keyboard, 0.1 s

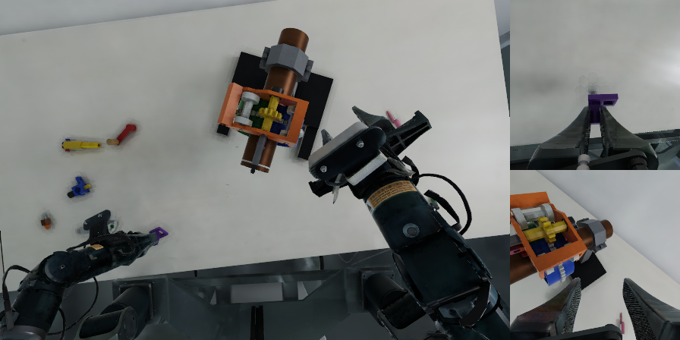R 130 394 75, -18 66 73, 73 -40 55, 50. L -263 632 -156, 34 94 4, 86 -32 39, 13. Camera 696, -1 100 2, 100 1 0

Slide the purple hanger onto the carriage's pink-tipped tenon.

R> x1 L> d1 w1 k1 q4 l1 x13
